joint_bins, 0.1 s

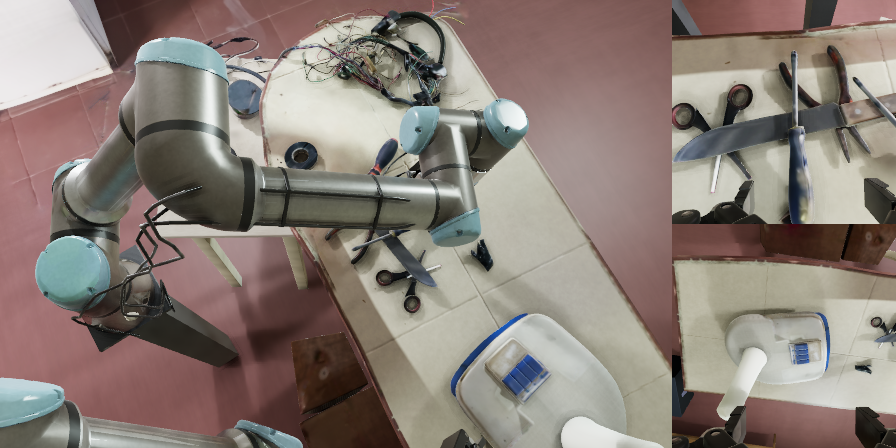R joints 44 -128 111 -95 -70 -42, 372 -333 434, 49 -2 -87, 0 100 -2, 87. L joints 62 -51 74 -94 -97 -19, 608 63 78, -34 5 -94, 13 99 0, 87. Camera 250 -163 1149, 18 27 -95, 83 -55 0

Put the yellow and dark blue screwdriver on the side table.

128 128 128 128 128 128 255 128 128 128 128 128 128 253
